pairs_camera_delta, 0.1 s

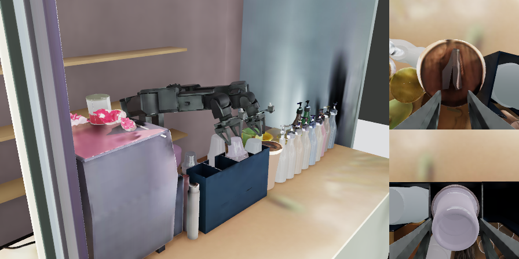R 163 43 1414, 36 93 6, -70 31 -64, 62. L 308 14 1583, 40 91 7, -52 29 -81, 35. Base. Camera 829, 0 -94 -34

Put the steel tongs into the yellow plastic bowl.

R: position x=+0 y=+3 z=+0 rotation rx=+0.1 ry=-0.2 rz=+0.9 grip=-4 | L: position x=+2 y=+2 z=+0 rotation rx=-0.3 ry=+0.2 rz=-0.6 grip=+25 | base forward=+0 left=+0 turn_left=+0.0
